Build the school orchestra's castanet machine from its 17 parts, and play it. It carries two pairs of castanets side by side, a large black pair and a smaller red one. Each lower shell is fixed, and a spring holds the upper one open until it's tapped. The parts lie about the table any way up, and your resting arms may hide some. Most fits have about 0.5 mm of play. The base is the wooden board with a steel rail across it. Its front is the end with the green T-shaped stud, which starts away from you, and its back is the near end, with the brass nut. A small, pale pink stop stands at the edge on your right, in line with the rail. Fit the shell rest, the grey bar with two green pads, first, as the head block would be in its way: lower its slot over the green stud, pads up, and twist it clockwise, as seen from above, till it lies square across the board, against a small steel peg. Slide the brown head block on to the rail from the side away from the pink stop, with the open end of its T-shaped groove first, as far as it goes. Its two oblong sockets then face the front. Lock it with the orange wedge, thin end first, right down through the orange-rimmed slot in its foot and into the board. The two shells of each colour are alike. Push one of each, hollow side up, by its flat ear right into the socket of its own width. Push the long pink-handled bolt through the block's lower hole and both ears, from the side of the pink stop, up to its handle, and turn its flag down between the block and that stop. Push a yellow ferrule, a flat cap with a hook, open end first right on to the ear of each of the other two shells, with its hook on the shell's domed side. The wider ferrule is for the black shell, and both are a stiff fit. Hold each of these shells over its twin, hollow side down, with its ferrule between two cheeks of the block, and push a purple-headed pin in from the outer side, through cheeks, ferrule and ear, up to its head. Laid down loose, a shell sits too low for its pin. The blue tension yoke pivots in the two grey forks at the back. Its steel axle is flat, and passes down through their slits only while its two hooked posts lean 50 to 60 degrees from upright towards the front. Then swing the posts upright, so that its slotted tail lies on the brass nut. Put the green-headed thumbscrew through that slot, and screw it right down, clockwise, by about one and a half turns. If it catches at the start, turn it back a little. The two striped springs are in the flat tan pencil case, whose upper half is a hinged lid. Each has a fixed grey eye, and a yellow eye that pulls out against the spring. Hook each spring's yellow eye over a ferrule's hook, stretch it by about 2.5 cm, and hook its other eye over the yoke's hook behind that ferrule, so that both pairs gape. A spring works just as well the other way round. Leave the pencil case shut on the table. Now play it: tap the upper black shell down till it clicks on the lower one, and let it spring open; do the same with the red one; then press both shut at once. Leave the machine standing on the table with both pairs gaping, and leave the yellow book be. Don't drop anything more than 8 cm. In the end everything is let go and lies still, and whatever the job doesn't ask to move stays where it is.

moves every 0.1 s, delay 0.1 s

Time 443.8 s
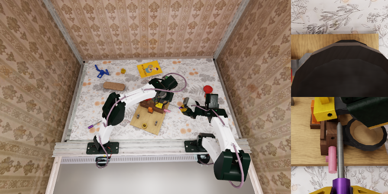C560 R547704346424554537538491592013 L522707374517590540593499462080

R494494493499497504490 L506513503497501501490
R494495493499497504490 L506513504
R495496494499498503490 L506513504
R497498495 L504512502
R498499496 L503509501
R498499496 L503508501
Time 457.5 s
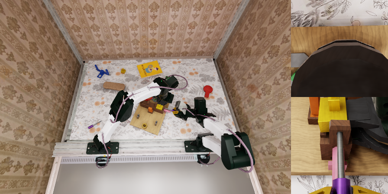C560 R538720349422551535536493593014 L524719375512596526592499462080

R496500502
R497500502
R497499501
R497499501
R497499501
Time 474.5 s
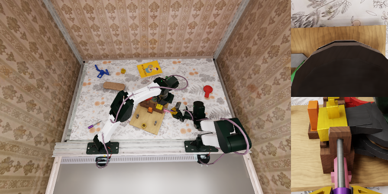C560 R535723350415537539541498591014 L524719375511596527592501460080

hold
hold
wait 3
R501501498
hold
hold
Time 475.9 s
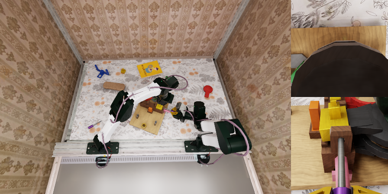C560 R535722349415536539541498591014 L524719375511596527592500461080

L495499503
L496499502
L496499502
L496499502
L496499502
L497499501
L498499500
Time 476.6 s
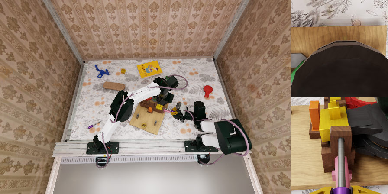C560 R535722349415536539541498591014 L523719375512596526592499461080

L498499500
L498499500
L498499500
L498499500
L498499500
L498499500
L498499500
L498499500
L498499500
L498499500
L498499500
L498499500
L498499500
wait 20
L499498500
L499497500501501499490
L499497500
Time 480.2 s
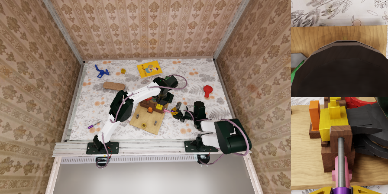C560 R535722349415536538541498591014 L523719375512596525592498462080

L499497500
L500497501
L500497501
L500498500
L500498500
L500497500
L499498500
L500498500
L499498500
L499498500
L499498500
L499498500
L499498500
L499498500
L499498500
L500498500
L500498500
L500498501
L500498501
L500498501
L500497501
L500498501
L500498501
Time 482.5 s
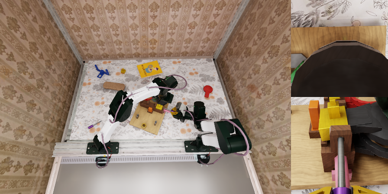C560 R535723349415536539541498591014 L523719375513596526592498461080

L500498501
L500498501
L500498501
L500498501
L500498501
L500498501
L500498500
L500498501
L500498501
L500498501
L500498501
L500498501
L500498501
L500498501
L500498501
L500498500
L500498501
L500498501
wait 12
R500500500499499500500
R500499501497498500500
R500498501494497499500
R500497499492496499500
R501497498491496499500
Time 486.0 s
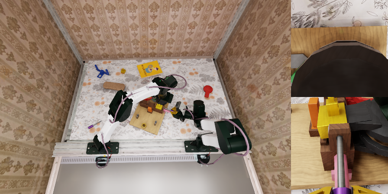C560 R535723350415539536540502592014 L523719375513596526592498461080

R501497498490495500500 L502499499
R500497498492496500500 L502499499
R500498498494497500500
R499498498497497501500
R498499498 L502499499
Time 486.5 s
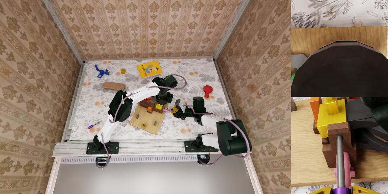C560 R535722350415544529537510592014 L523719375513596526592498461080

R497498499
R497498499
R497498499
R497498499
R498498499
R498498499
R498498499
R498498499
R498498499
R498498499
R498498499
R498498499
R498498499
R498498499
R498498499
R498498499
R498498499
R498498499
R498498499
R498498499
R498498499
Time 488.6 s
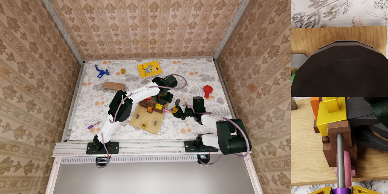C560 R535723350415545528536512592014 L523719375513596526592498461080

R498497499
R498496500
R499496500
R498496500
R498496500
R498496499
R499496500
R498496500
R498496499
R498496499
R498496500
R498496500
R498496500
R498496500
R498496500
R499496500
R499496500501499501506
R498496500
R498496500
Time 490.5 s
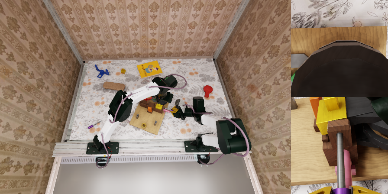C560 R535723350415545528536512592014 L523718375513596526592498461080

R499496500
R499496500
R499496500
R498496500
R498496500
R499496500
R499496500
R498496500
R498496500
R498496501501499499500
R497496502501499498500
R497496502502499497500
R497496503502500496500
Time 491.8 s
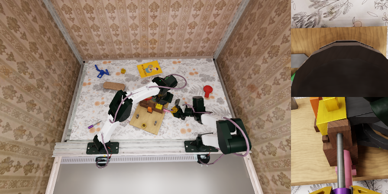C560 R535723350415546527536514592014 L523718375513596526592498461080

R497496503503500496500
R497497503503500496500
R498497503503500497500
R499498502503500497500
R499498502503500497500
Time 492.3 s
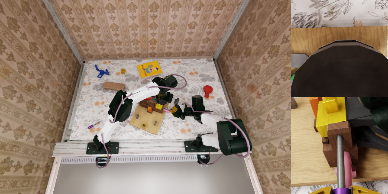C560 R534722350416548526536514592014 L523718375513596526592498461080

R499498502503500497500
R499498502503500498500
R499498502504500498500
R499498502504500498500
R499498502504500498500
R499498502504500498500
R499498502504500498500
R499498502504500498500
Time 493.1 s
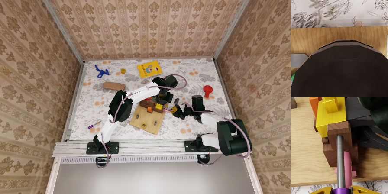C560 R534722350416548526537514592014 L523718375513596526592498461080

R499498502503500498500
R499499502503499499500
R499499502
R499499502
R499499502
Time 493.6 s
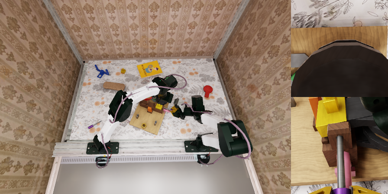C560 R534722350417549527537512592014 L523718375513596526592498461080

R498499502
R498498503
R497498503
R496498504
R495498504
R494498505
R493497505
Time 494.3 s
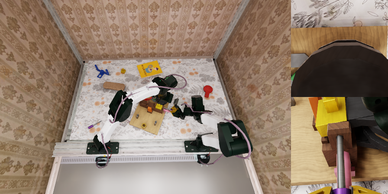C560 R534722350417550527537510592014 L523718375513596526592498461080

R493496505
R494496505
R494495505
R494495505
R494494505
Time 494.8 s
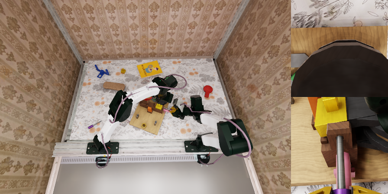C560 R534723350418551527537510592014 L523719375513596526592498461080

R494494505501500503500
R494494505501500503500
R494494505502500503500
R494494505502500503500
R494494505502500503500
R494494505502500503500
R494494505502500503500
R494494505502500503500
R494494505502500503500
R494494505502500503500
R494494505502500503500
R494493505502500503500
R494493505502499503500
R493493505503499503500
R493492506503499503500
R492491506503499503500
R492491506504499504500
R492490506504498504500
R491489506504498504500
R491489506504498504500
R491488506505498504500
R490488507505498504500
R490488507505498504500
R491488506505498504500
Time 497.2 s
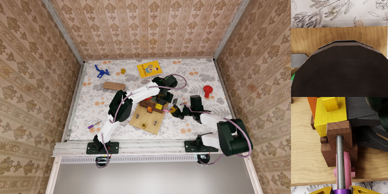C560 R533723350418551527537510592014 L523719375513596526592499461080

R491488506505497505500
R491488506505497505500
R491488506505498505500
R491488506505497505500
R491488506505498505500
R491487506505498505500
R491488506505497505500
R491488506505498505500
R491488506505498505500
R491487506505498504500
R491488506505498505500
R491488506505498505500
R492488506505498504500
R492488506504498504500
R494489505504498503500
R495490505504499503500
R496491504503499502500
R497491504503499502500
R498492503502499501500
R499493503
R500494503502500501500
R500494503
R500494503
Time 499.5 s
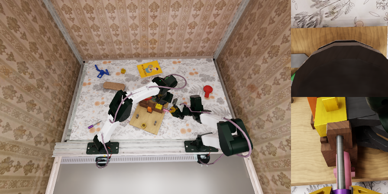C560 R533723351419551527537510592014 L523719375513596526592499461080

R500494503
R500494502
R500494502
R500494502
R500494503
R500494503
R500494503
R500494503
R500494503
R500495503
R499495503
R499495502
R499495502 L500500500500500500514
R499495502 L500500500500500500514
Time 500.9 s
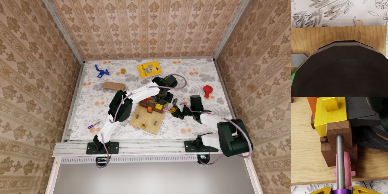C560 R533723350419552527537510592014 L523719375513596526592498461080

R499495502 L500500500500500500513
R498494503
R498494503
R499494503
R499494503
R499494503
R498494503
R499494503
R499494503
R499494503
R498495503
R498495503
R499494503
R499495503
R499495503
R498495502
R498495502
R498494503
R498494503
R498493503
R497493504
R497492504503500502500
R496492504503499502500
R496491505504499502500
R495491505504499502500
R495490505504499502500
R495490505504499502500
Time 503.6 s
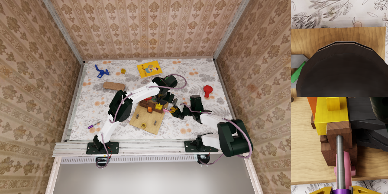C560 R533723350419552527537510592014 L523718375513596526592498461092

R495490505504499503500
R495490505504499503500
R495490505504499503500
R495490505504499503500
R495490505504499503500
R495490505504499503500
R495491505504499503500
R495491505504499503500
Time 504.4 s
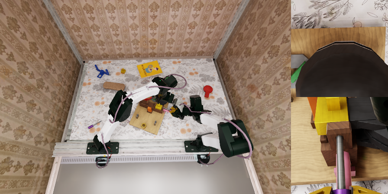C560 R533723350419552527537510592014 L523718375513596526592498461092

R496491504504499502500
R496491504504499502500
R496491504504499502500
R496491504504498503500
R496491504503498503500
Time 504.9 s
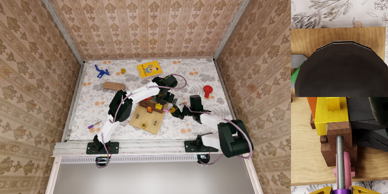C560 R533723350419552528538509592014 L523718375513596526592498461092

R496492504503498503500
R496492504503498503500
R496491504504498503500
R496491504504498503500
R499496502502499501500 L500496498
R502501501500501500500 L499491496
R501500501500500500520 L498481494
R501500501500500500520 L498473493
R502502500499501500511 L500473495
R503507497497501499500 L504474497503500497500
R504509496496501498500 L505478498503500497500
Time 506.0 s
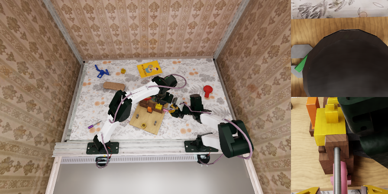C560 R533720352418550529537506593033 L521717374510597524592500461092

R504510495496501498500 L505482499502500497500
R504510495495502498500 L506484500503500497500
R504510495496502498500 L506484501503499497500
R504511495495502498500 L506485501503499497500
R504511495495502498500 L506484501503500497500
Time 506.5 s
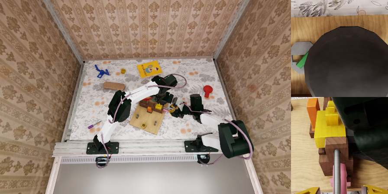C560 R532720352418549529536506593033 L521716373510597524592500461092

R505512495494502498500 L506485501503500497500
R505513494494502498500 L506485501503500497500
R505513494494502498500 L506485501503500497500
R505513494494502498500 L506485501503500497500
R505513494494502497500 L506485501503500497500
R505513494494502498500 L505486501503500497500
R505512494494502498500 L503490501
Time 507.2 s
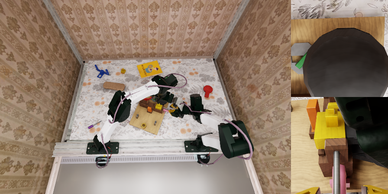C560 R532720352418549529536505593033 L522714373512596525592499460092

R505512494494502498500 L501493501
R504513494494501498500 L500497502
R504513494494501498500 L500498502
R504512494494501498500 L500498502
R504512494494501497500 L500498501
R504512494494501497500 L500498501
R504513494494502498500 L500498501
R505512494494502497500 L500498501
R505513494494502497500 L500498501
R505513495494502497500 L500498501
R505512494494502498500 L500498501
R505512494494502497500 L500498501
R505513494494502497500
R505513494494502497500 L500499501
R505513494494502498500 L500500500500500500500
R505513494494502498500
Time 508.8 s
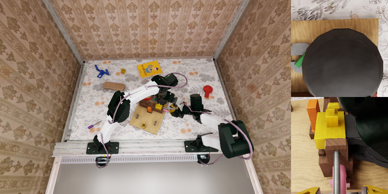C560 R532720352418549529536505593033 L522712373513596525592498460092

R505512494494502497500
R504512494494502497500
R504513494494502497500
R505513494494502497500
R505512494494502498500
R505512495494502497500
R505513494494502497500
R505512494494502497500
R505513494494502497500
R505513494494502497500
R505513494494502497500
R505513494494502497500
R505513494494502497500
R506512494494502498500
R506511494494501498500
R508510493495501498500
R510508493495500499500
R512505492496499499500
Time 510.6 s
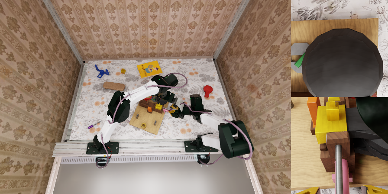C560 R533721351419551528537508592033 L522712373513596525592498460092

R511503491496498500500
R508500491497497501500 L499498500
R505497493499497501500 L499496500
R502496495500497501500 L498489499
R501495497501497501500 L498483498
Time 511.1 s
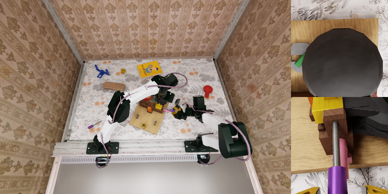C560 R537723349419553527538512592033 L522712373513596525592498460092

R500495498500498501500 L493478499
R500495499499498501500 L488475500
R501496499496498501500 L478475504
R501496499494498501500 L473477508
R501498498493498501500 L475483508
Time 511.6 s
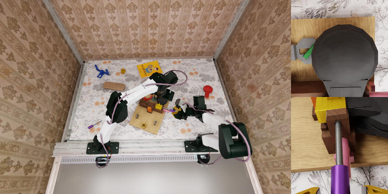C560 R538722349419553525537513592033 L520704372514596526592498461092

R501501496491497501500 L475490508
R502503494490497501500 L478498504497502503500
R502502495491498501500 L480503502496502503500
R501502494492498501500 L482505500496502503500
R500502494492498501500 L484505500496502502500
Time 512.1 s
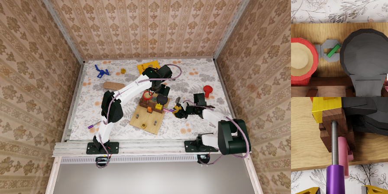C560 R538722349419556521537519591033 L513697376514595528593498462092

R500501495494498502500 L488505498496503502500
R501501496492498502500 L489505498496503502500
R501501495490498502500 L489506498496503502500
R501501496489498501500 L488505498496502501500
R501501494488497501500 L490505498497502501500
